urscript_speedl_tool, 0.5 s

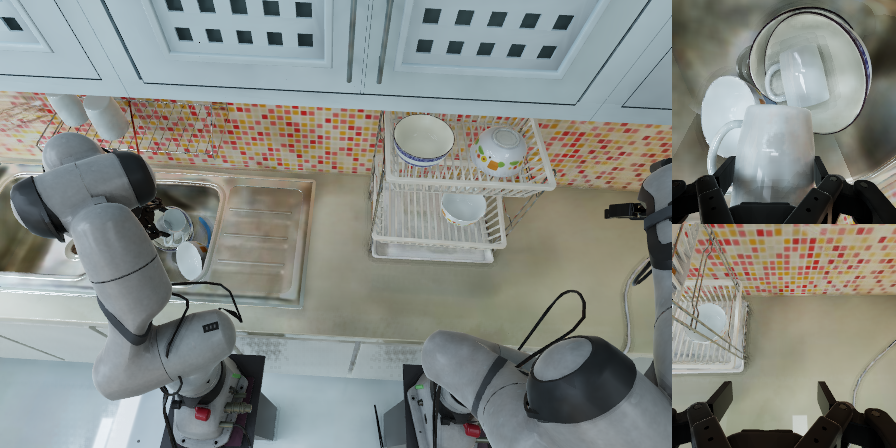R 675 715 470, 3 88 48, 100 0 -6, 88. L -529 1102 665, 58 80 13, -10 -9 99, 82. Camera 1109, 2 85 52, 100 -2 0

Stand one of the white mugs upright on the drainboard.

speedl(in_tool([0.000, 0.000, 0.000, 0.00, 0.00, 0.00]), a=5) # right
rq_move(1) # right
speedl(in_tool([-0.209, 0.001, 0.080, 0.03, -0.75, -0.10]), a=5) # left
rq_move(133) # left
